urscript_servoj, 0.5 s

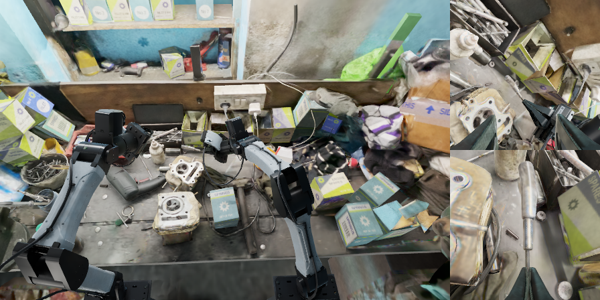R joints 24 133 106 -22 -36 -45, 493 19 97, 25 76 -60, 97 -20 15, 3. L joints -10 88 90 -44 10 -59, 420 208 291, 69 -30 -66, 41 -58 70, 44. Camera -98 -24 965, 57 -3 -82, -3 -100 1
servoj([0.4182, 2.3181, 1.8497, -0.3759, -0.6359, -0.7774]) # right
rq_move(248) # right
servoj([-0.1732, 1.5345, 1.5734, -0.7694, 0.1762, -1.0356]) # left
rq_move(142) # left

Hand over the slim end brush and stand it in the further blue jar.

servoj([0.5014, 2.1387, 1.5580, 0.1852, -0.6876, -0.5133]) # right
rq_move(255) # right
rq_move(139) # left
